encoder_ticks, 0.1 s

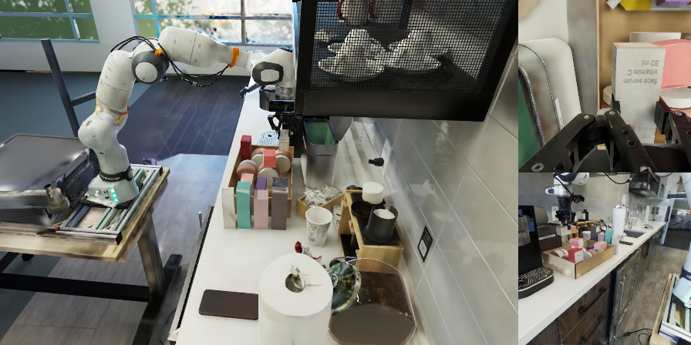R joints 3 27 11 -82 -7 109 -76, 684 131 214, 1 -3 -100, -100 0 -1, 35. Camera 729 -1108 862, -10 83 -55, 99 12 0
2078,2357,2176,1115,1964,3291,1181,35

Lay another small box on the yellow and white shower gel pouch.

2040,2317,2175,1068,1990,3299,1127,0
